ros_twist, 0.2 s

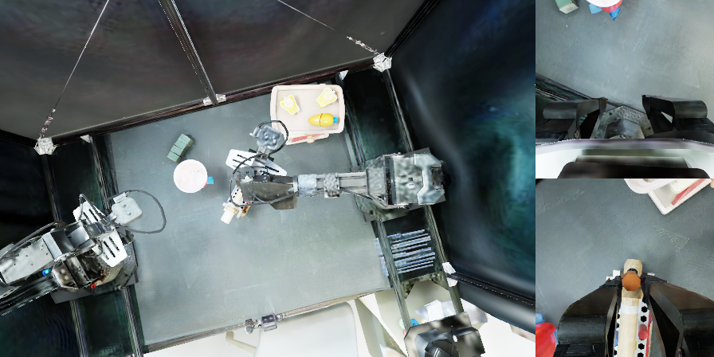R 180 -98 184, 45 -22 -87, -59 -80 -11, 12. L 74 279 253, 4 -9 -99, -92 -39 0, 39. Camera 41 -83 1002, 9 -3 -100, -25 -97 0

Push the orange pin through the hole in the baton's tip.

right_twist: {linear: {x: 0.002, y: 0.006, z: -0.030}, angular: {x: -0.03, y: 0.01, z: -0.01}}
right_gripper: {position: 0.000}
left_twist: {linear: {x: 0.000, y: 0.000, z: 0.000}, angular: {x: 0.00, y: 0.00, z: 0.00}}
left_gripper: {position: 0.040}
